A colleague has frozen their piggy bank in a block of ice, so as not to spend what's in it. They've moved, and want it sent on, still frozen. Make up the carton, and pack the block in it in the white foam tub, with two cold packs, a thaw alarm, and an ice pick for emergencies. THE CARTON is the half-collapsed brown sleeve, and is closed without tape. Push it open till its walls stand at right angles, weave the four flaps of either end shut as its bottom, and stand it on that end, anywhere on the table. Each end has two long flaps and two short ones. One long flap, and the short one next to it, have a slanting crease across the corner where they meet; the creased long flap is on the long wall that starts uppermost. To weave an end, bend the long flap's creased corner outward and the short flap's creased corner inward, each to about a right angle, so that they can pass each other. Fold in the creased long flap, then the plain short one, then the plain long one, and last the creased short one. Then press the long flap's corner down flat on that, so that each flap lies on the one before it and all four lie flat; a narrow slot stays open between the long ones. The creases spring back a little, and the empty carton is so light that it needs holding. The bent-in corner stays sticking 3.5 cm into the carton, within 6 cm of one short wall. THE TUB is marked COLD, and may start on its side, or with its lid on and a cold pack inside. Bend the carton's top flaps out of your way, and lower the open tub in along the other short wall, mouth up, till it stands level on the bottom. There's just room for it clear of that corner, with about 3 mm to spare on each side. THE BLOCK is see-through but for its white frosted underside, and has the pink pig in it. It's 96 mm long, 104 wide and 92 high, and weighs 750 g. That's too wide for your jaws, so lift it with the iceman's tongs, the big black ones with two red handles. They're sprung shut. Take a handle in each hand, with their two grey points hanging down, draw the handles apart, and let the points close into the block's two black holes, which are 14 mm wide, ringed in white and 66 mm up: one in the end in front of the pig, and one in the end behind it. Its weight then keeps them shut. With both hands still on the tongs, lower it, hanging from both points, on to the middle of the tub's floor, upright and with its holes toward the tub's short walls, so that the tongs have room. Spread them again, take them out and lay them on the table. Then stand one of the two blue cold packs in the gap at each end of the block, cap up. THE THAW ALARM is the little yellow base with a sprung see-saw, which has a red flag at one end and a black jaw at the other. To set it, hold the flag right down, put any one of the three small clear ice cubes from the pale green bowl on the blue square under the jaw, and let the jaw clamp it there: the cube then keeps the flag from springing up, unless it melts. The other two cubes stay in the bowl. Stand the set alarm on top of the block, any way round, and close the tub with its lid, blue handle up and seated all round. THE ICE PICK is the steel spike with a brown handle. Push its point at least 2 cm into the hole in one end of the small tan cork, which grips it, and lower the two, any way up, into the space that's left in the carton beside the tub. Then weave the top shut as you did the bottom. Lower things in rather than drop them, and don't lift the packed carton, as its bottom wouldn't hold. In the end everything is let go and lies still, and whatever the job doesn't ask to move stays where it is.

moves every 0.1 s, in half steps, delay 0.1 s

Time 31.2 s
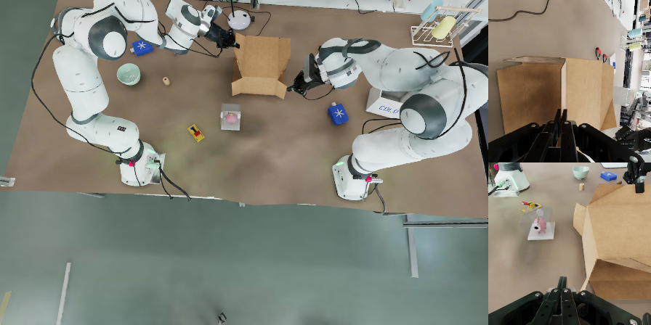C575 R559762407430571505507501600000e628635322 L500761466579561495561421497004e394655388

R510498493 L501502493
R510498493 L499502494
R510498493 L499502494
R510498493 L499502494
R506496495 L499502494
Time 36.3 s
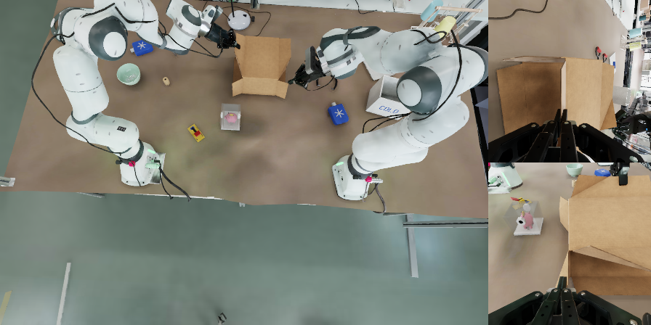C575 R562768420429571504506501600000e630637339 L501761465579561495561421497004e394655388

R474544515 L498500496
R472546521 L498500496
R470546524 L498502496
R471540522 L498502496
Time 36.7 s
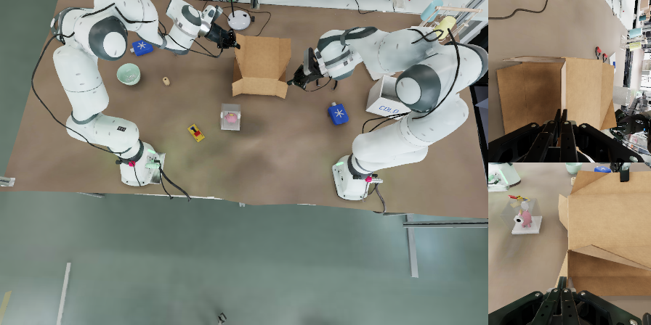C575 R561770421430571504507501600000e630638341 L501761465579561495561421497004e394655388

R475534517 L498502496
R479530511 L498502496
R479526508 L498500496
R491510500 L498502496
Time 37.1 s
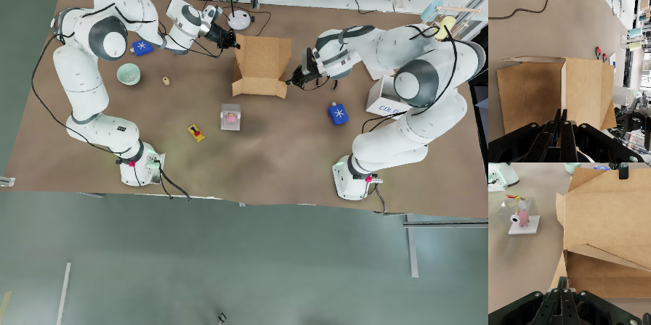C575 R560772422430571504507501600000e630638344 L501761465579561495561421497004e394655388

R501496493 L498502496
R509480478 L498502496
R517466462 L498500496
R517458449 L498500496
R517456442 L498500496
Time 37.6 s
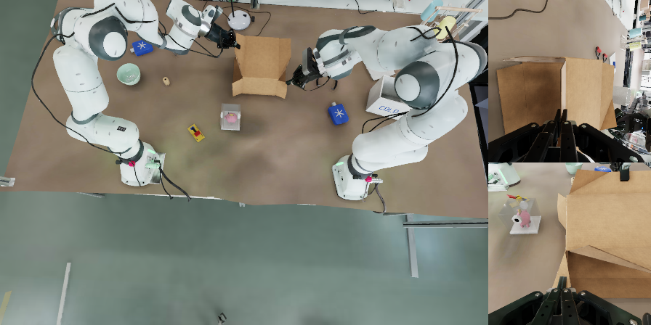C575 R561770420430571504506500600000e630637340 L501761465579561495561421497004e394655388

R515468454 L498502496
R510480466 L498502496
R503492480 L498502496
R498498487 L498502496
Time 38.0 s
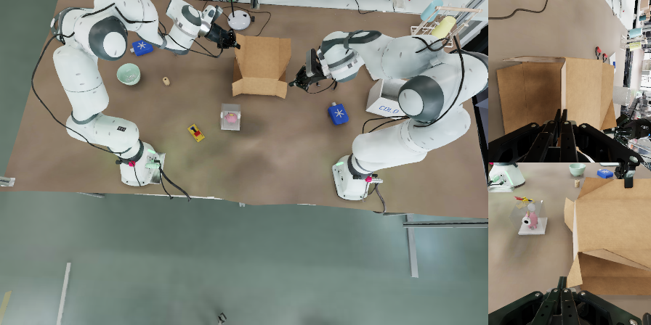C575 R563765415430572505506499600000e630635332 L501761465579561495561421497004e394655388

R495502489 L498500496
R495502491 L498500496
R495502491 L498500496
R495502491 L498500496
R491492509 L498500496
R489484526 L498500496
R484470553 L498502496
R483460576 L498500496
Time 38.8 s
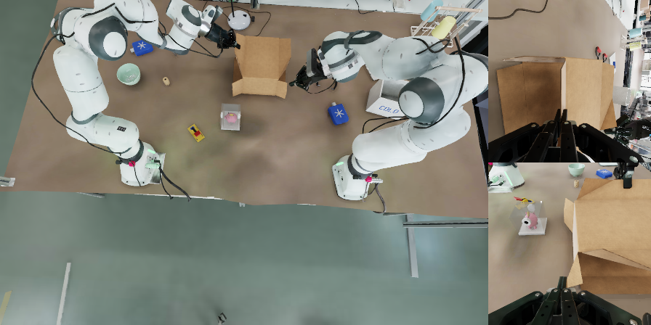C575 R562764417430571506507499600000e630635331 L501761465579561495561421497004e394655388

R487466572 L498500496
R476476564 L498500496
R466490553 L498500496
R450506548 L498502496
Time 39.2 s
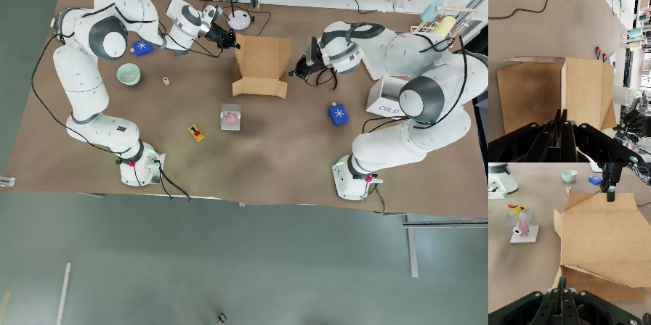C575 R560756426430571508509498600000e630635332 L501761465579561495561421497004e394655388

R439518547496496500500 L498500496
R431524542496496500500 L498500496
R432526539 L498502496
R448526531 L498502496
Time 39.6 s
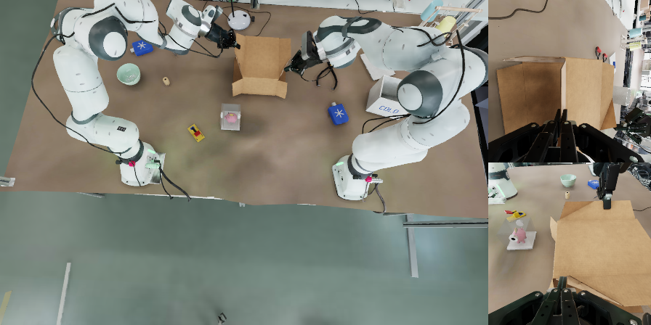C575 R553755430429570506507500600000e630636337 L501761465579561495561421497004e394655388

R464524525 L498500496
R494506519 L496500497
R516488514 L498500496
R529478521 L498500496
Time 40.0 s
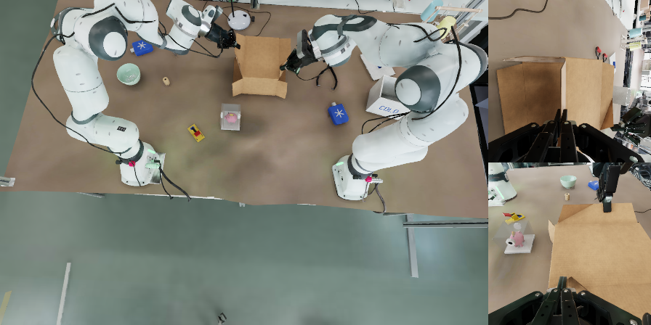C575 R551755431429570505507500600000e630637340 L501761465579561495561421497004e394655388

R539468527 L496500497
R533472551 L496500497
R522480574 L496500497
R510492582 L496500497
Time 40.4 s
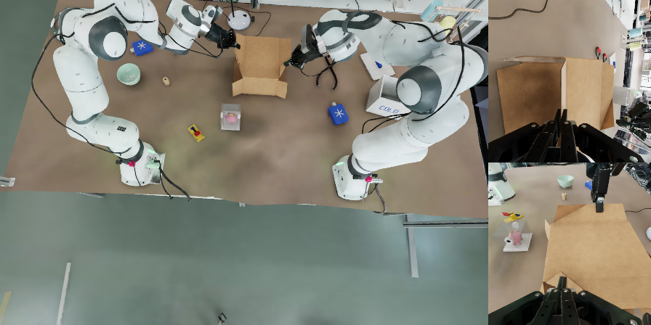C575 R556751437430571506508499600000e631637340 L501761465579561495561421497004e394655388

R502504593 L496500497
R497518605 L496500497
R495524610 L496500497
R490526599 L496500497
